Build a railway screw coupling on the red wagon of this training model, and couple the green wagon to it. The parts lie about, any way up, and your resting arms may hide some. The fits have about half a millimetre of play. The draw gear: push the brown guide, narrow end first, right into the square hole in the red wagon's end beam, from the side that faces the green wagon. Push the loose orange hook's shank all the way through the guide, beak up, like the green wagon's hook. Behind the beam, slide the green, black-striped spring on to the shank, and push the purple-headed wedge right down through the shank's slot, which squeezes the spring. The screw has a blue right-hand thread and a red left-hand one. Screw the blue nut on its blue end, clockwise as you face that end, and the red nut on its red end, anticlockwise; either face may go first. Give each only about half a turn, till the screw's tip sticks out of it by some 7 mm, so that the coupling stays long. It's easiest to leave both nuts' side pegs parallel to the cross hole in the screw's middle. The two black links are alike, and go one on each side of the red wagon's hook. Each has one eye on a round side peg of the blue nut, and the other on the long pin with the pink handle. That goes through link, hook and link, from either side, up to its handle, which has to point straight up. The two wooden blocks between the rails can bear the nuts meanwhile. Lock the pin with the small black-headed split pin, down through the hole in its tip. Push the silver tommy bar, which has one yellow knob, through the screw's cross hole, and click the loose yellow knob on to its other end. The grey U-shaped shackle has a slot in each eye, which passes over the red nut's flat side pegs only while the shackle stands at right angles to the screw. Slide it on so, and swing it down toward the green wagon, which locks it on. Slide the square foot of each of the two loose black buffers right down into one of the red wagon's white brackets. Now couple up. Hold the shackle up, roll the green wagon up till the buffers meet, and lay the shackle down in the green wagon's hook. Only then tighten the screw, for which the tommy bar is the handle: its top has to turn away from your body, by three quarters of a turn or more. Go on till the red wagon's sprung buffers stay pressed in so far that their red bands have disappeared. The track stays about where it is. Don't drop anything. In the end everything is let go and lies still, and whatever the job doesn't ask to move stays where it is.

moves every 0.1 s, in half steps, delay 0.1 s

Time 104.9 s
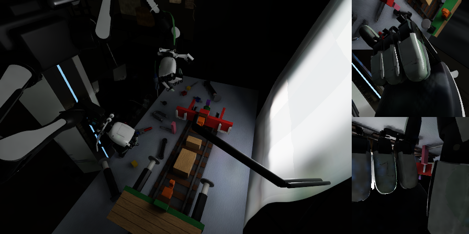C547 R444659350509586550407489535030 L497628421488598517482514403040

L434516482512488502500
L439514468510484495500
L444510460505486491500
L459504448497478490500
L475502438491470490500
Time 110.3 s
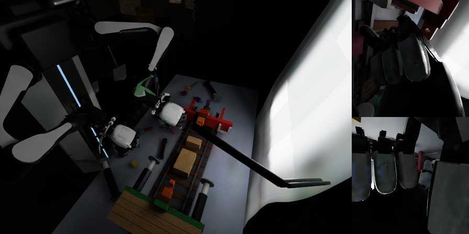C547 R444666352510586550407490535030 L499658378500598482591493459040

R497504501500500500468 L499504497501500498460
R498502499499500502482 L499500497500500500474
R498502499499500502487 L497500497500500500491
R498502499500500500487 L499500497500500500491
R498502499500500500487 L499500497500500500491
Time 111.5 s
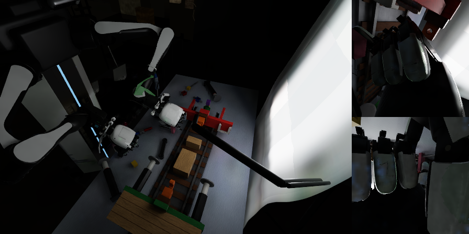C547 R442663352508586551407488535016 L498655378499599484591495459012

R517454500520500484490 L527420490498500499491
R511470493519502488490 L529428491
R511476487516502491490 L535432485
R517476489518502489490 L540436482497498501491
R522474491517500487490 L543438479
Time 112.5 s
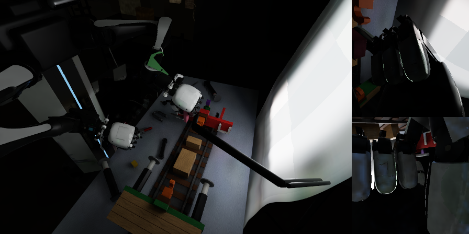C547 R452650355524557579406494533016 L515625368497599485590496457012

R540476495517500487490 L550450471
R545474499519500488490 L551452469497500501491
R548476502519500488490 L552452467
R547474504517500487490 L552454467
R549474504518500485490 L553454468
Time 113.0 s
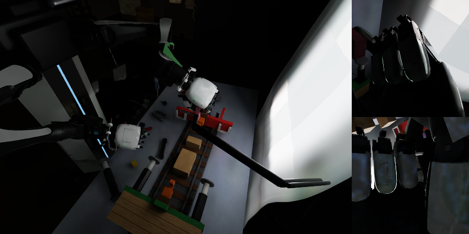C547 R461645356528540587406496533016 L526614362496599485590497456012

R553474506522500486490 L554454466499500502491
R553476506519500488490 L552456467
R554476508519500488490 L555458464
R557474511522500486490 L555460462499500502491
R556476511520498486490 L553462463
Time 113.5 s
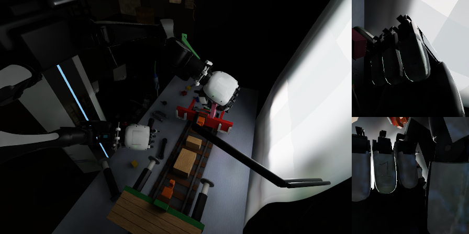C547 R474639357533518593406499534016 L541603354495599486589499455012

R562474511520498484490 L516480484497500501491
R568470513524500485490 L480502508
R553476512519500488490 L471510516
R555476513519500488490 L487508514
R562472515524500485490 L497502509
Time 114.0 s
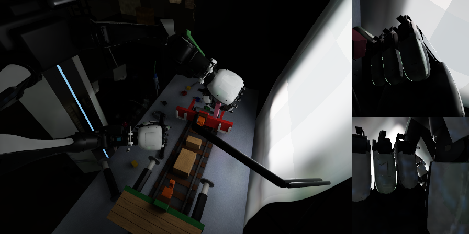C547 R486634359534499594406501534016 L540602353493599485589499454012

R555476513519500488490 L502500507
R557476513520500486490 L502500505
R564470518525500483490
R552476514517500487490
R548478514517500489490
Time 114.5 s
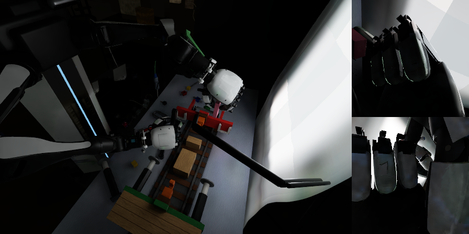C547 R500628361534477591407504535016 L540602354494599485589499455012

R545474516521500488490
R546476514519500488490
R530484512511498491490
R523486512509500493490
R522484510509500493490
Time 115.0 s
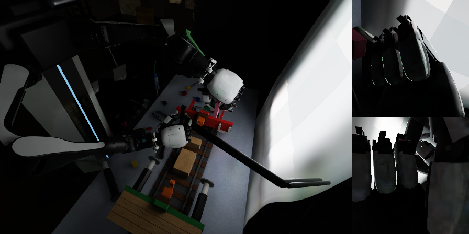C547 R509624363532461587407505537016 L540602354494599485589499455012

R522482510510500491490
R518484508509500493490
R516486508508500494490
R514486507506498494490
R514486507506498494490
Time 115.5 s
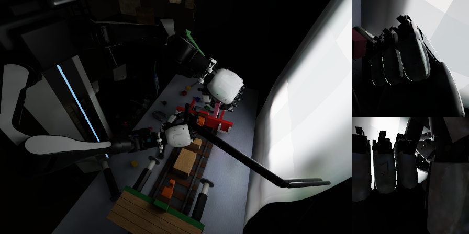C547 R513622364530454583407506537016 L540602354494599485589499455012

R515486505506500494490
R509488505504500495490
R504490506
R501492504
R501492503
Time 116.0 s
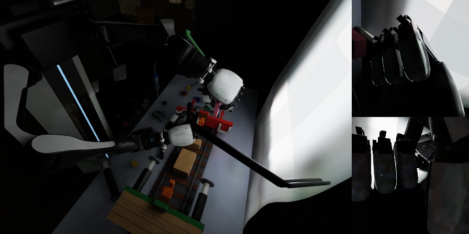C547 R515621364530451582407506537016 L540602354494599485589499455012

R499492502
R499492502
R499494502
hold
hold
hold
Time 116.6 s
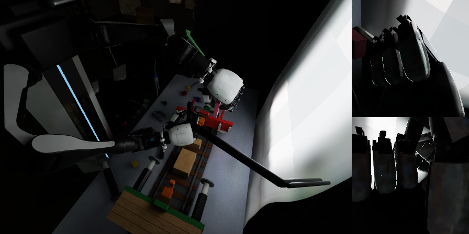C547 R515620365529451582407507537016 L540602354494599485589499455012

hold
L492500504499500502491
L485500507499502504491
L484500509
L486500510
L492500506
L493498502
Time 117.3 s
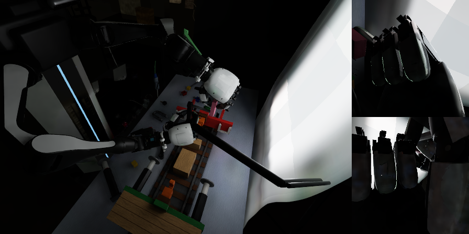C547 R515620365529451582407507537016 L537602356492599485589500454012

L495498502
L493498502
L492498504
L492498504
L494498504
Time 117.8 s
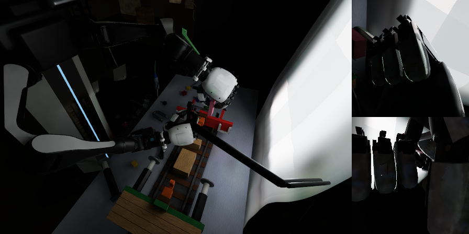C547 R515620365529451582407507537016 L535602356492599485589500454012

L494498504
L494498504
L496498501
hold
hold
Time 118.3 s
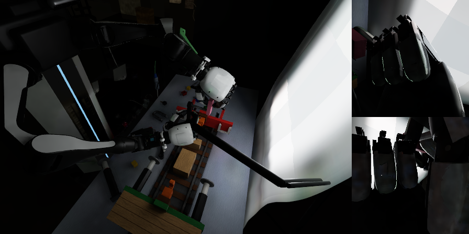C547 R515620365529451582407507537016 L534602357492599485589500454012

hold
L497498501
L492498504499500497491
L489500507
L489500509
L494502506
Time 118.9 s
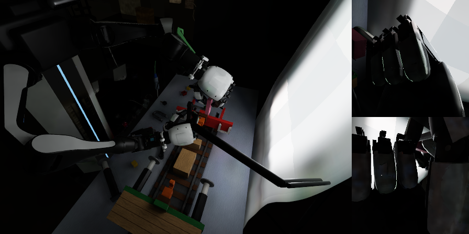C547 R515620365529451582407508537016 L532602358493598484589499454012

hold
hold
hold
R500500500500500500524
R501500498500500500524
R500500500500500500518
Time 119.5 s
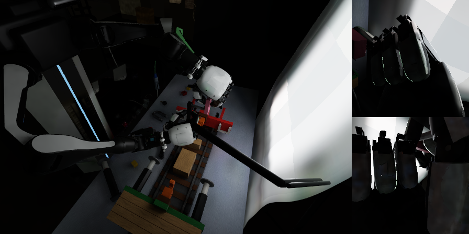C547 R515620365529451582407507537019 L532602358493598484589499454012

R500500500500500500511
R500500500500500500508
R500500500500500500507
R500500500500500500506
R500500500500500500505
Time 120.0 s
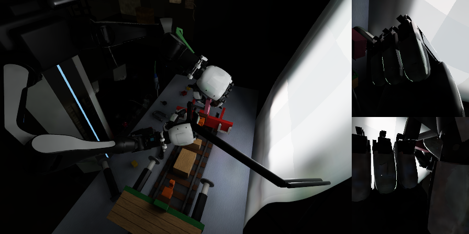C547 R515620365529450582407507537029 L532602358493598484589499454012

R500500500500500500505
R500500500500500500505
R500500500500500500505
R493496483
R488490468
R488494466
R490496467
R489498471
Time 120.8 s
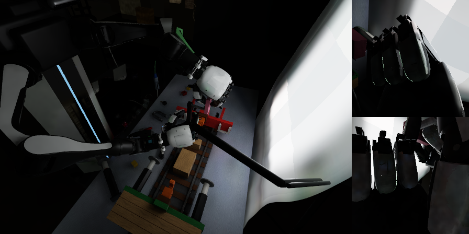C547 R514618360529450582407508537030 L532602358493598484589499454012

R489496477
R491498478
R492500480
R493500483
R493500483
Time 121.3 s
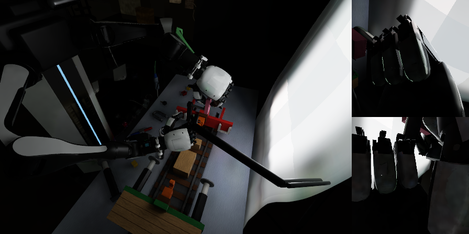C547 R512617356529450582408508537030 L532602358493598484589499454012

R493500485
R493502489
R496502494
hold
hold
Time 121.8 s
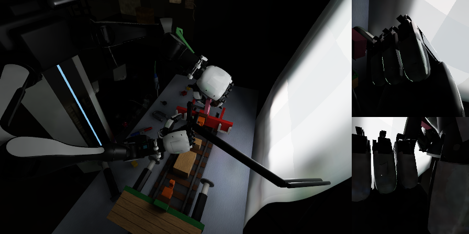C547 R511616354529450582408508537030 L532602358493598484589499454012

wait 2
R485502482486508504500 L510496472
R472500465473514505500 L521490446
R462492451470516507500 L527496429499498502491
R460488444471518505500 L525506422
R460486444471518505500 L522522429500498500491
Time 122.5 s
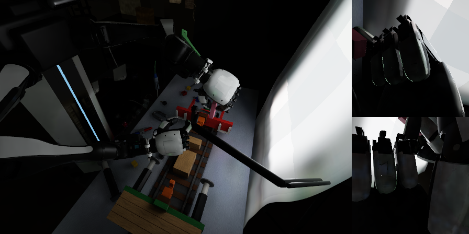C547 R506617349537467587410512543030 L537601350493598484590499456012

R459486446470516507500 L520536435
R459486448470516509500 L514550448502498501491
R459486446470516509500 L513558456
R459484448470514509500 L508566471502498501491
R457484447470514509500 L505570480
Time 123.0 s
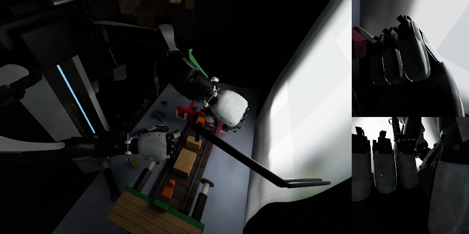C547 R497617337550495586416519550030 L541612338493598484591500458012

R458484445470514509500 L501566490
R458486445471514509500 L501558496
R458486445471514511500 L501532498
R457486447469514510500 L501508498
R457486447469514510500 L501496496
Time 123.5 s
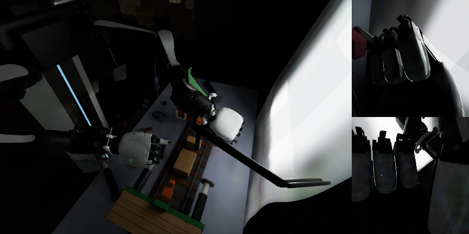C547 R486616324559526576419526553030 L542625336493599485591501458012

R457486447470512513500 L501496496
R457486447472510514500 L501496498
R458484445473510512500 L501496498
R456486443470512513500
R456486444469512515500
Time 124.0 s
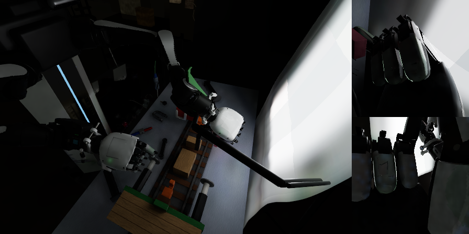C547 R475615311559554560420530552030 L542625336493599485591500458012

R455484446472510514500
R457484447475508512500
R454486442473508516500
R454488442473508516500
R456484444474506514500
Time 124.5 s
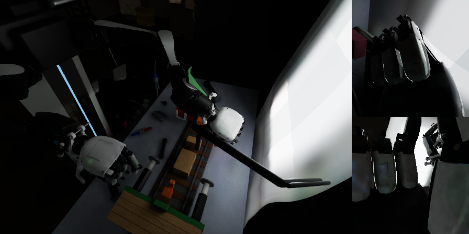C547 R465614299552575541418531548030 L542625336493599485591500458012

R453488441473506516500
R454488442476506515500
R453488439473506516500
R471490460484504509500
R471492462487504508500
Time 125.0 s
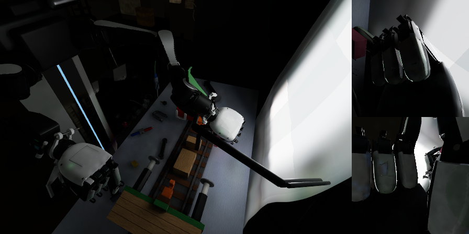C547 R453612284540590518415529544030 L542625336493599485591500458012

R461494453480502516500
R469496462485504512500
R473492463489504507500
R466496457483500513500
R466496457483502513500
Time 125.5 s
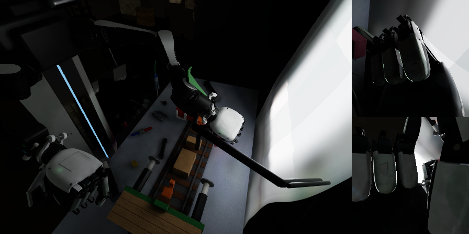C547 R446612277529596505411525538030 L542625336493599485591500458012

R475498468489504509500
R481498476494502506500
R481498476491500507500
R481498476492500506500
R483498477494500506500
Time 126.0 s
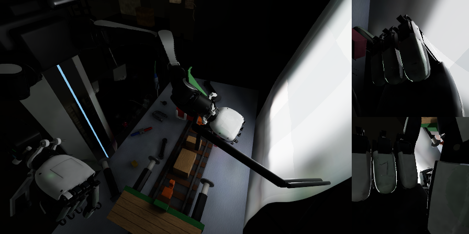C547 R442611271523597496410523537030 L542625336493599485591500458012

R482500479493500508500
R485498482494502506500
R487498483494502504500
R488500485494502504500
R490500486494500504500
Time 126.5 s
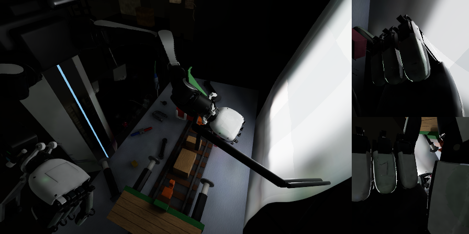C547 R439611268519598492409520536030 L542625336493599485591500458012

R493500491
R494500492
R498500495
R498500495
R499500496
